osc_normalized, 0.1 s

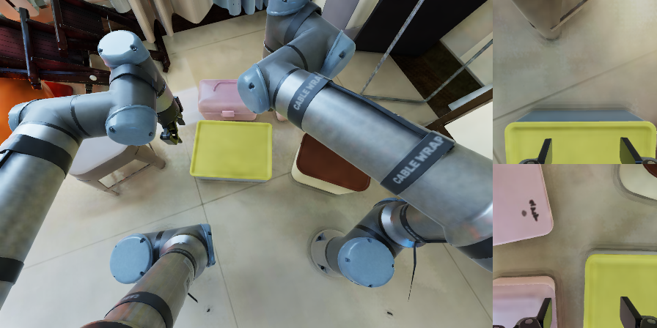R 485 -66 220, 0 0 -100, -100 1 0, 63. L 375 231 199, 0 0 -100, 100 -4 0, 63. Camera 79 7 766, 31 1 -95, 1 -100 0

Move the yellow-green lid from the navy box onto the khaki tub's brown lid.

[-0.156, -0.060, -0.035, -0.001, -0.007, -0.010, -0.45, 0.000, 0.000, 0.000, 0.000, 0.000, 0.000, -0.43]
